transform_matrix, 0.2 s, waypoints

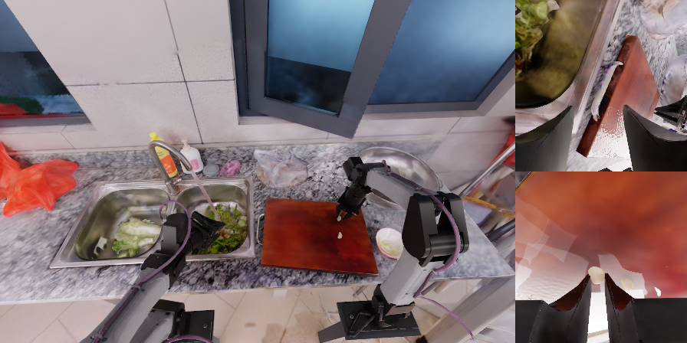R 314 -272 66, 5 -1 -100, -70 -71 -3, 13. L 267 190 109, 75 -36 -55, 34 -50 80, 49. Camera -88 65 802, 66 -3 -75, -5 -100 -1
right matrix: 0.708 -0.704 0.051 0.314 -0.705 -0.709 -0.005 -0.272 0.040 -0.032 -0.999 0.066; gripper: 0.013
left matrix: 0.560 0.342 0.755 0.267 0.790 -0.496 -0.361 0.190 0.251 0.798 -0.548 0.109; gripper: 0.049

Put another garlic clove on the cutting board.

right matrix: 0.701 -0.713 0.015 0.305 -0.713 -0.701 -0.024 -0.271 0.027 0.007 -1.000 0.051; gripper: 0.000
left matrix: 0.561 0.341 0.754 0.266 0.789 -0.497 -0.361 0.190 0.252 0.798 -0.548 0.108; gripper: 0.050
